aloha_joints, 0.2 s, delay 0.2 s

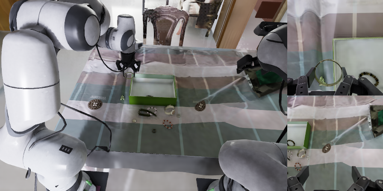R joints -4 -65 -8 -163 -1 126 -10, 344 -358 386, 48 2 -88, 2 -100 -2, 88. L joints -11 26 -4 -109 2 135 -16, 615 144 119, 2 -1 -100, -2 -100 1, 59. Camera -214 24 800, 70 2 -72, 6 -100 2
[-0.194, 0.447, -0.063, -1.894, 0.034, 2.350, -0.276, 0.67, -0.071, -1.130, -0.135, -2.836, -0.026, 2.191, -0.175, 1.00]

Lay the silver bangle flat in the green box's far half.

[-0.285, 0.562, -0.074, -1.760, 0.053, 2.308, -0.397, 0.23, -0.071, -1.130, -0.135, -2.836, -0.026, 2.191, -0.175, 1.00]
